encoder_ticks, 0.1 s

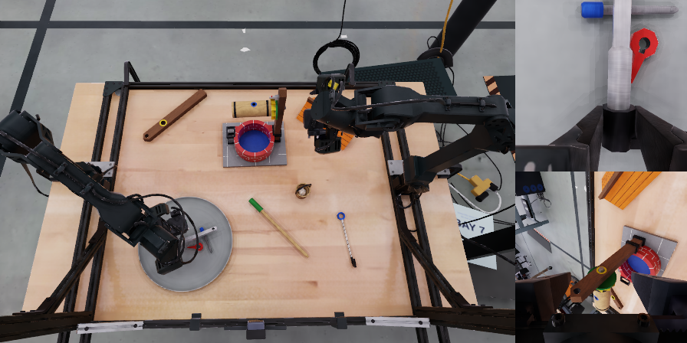R joints -5 80 75 -56 34 -23, 122 -152 247, 60 36 -72, -76 -2 -65, 79. L joints -37 89 46 -32 -6 -57, -168 214 37, -7 -26 -96, -92 -34 17, 22. Camera -304 6 933, 36 -2 -93, -2 -100 2
1993,2960,2896,1406,2432,1783,79,1632,3059,2576,1680,1984,1396,22

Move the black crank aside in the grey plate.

1993,2960,2896,1406,2432,1783,80,1713,3000,2559,1649,2001,1541,0
